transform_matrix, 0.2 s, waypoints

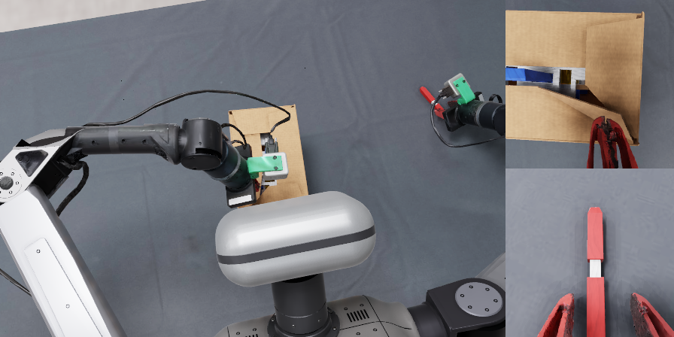R 511 -519 17, 60 22 -77, 34 -94 0, 39. L 332 -2 258, -4 -37 -93, -99 12 0, 0. Camera -26 80 1287, 36 -8 -93, -22 -98 0
right matrix: 0.726 0.345 0.596 0.511 0.264 -0.939 0.221 -0.519 0.635 -0.003 -0.772 0.017; gripper: 0.039
left matrix: -0.112 -0.993 -0.045 0.332 -0.920 0.121 -0.373 -0.002 0.376 0.000 -0.927 0.258; gripper: 0.000

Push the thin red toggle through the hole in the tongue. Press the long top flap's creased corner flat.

right matrix: 0.728 0.336 0.598 0.511 0.259 -0.942 0.215 -0.517 0.635 -0.001 -0.772 0.015; gripper: 0.000
left matrix: -0.096 -0.994 -0.042 0.336 -0.916 0.105 -0.387 0.017 0.389 0.001 -0.921 0.247
